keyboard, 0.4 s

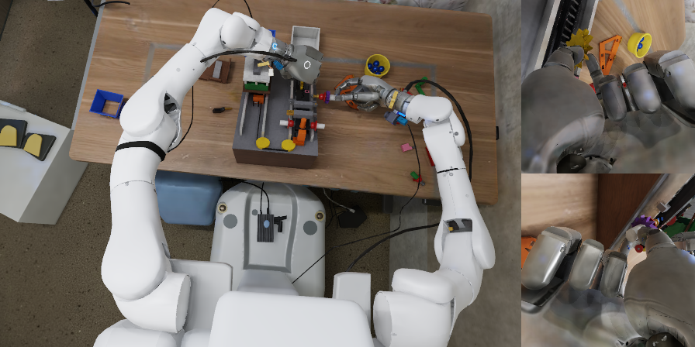R 233 910 427, -89 42 -20, -15 -66 -74, 12, tips -56 -150 233, -55 -170 234, -29 -143 139, -8 -144 134, 11 -149 126. L 128 893 479, 11 88 46, 99 -9 -7, 4, tips -57 160 216, -58 173 218, -33 153 124, -12 156 120, 8 161 112. Camera 1037, 0 98 20, 100 0 0

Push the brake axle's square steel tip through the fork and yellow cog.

R> x12 L> f9 s6 j1 x4
